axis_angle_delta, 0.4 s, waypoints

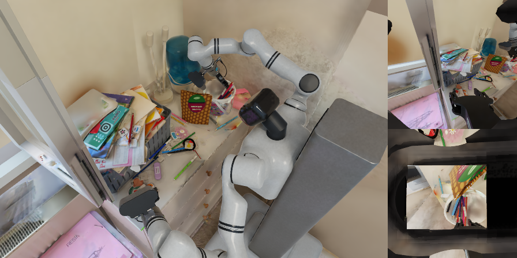R 360 -262 165, -17 -50 -85, 94 -33 0, 20. L 237 414 234, 74 -32 -60, -40 -92 -1, 66. Camera -132 602 1049, 39 -49 -78, -78 -62 0

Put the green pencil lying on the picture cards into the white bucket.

right position: -1.0 2.4 3.0; rotation: 0.84 -0.53 0.15 0.6; gripper: 1.9
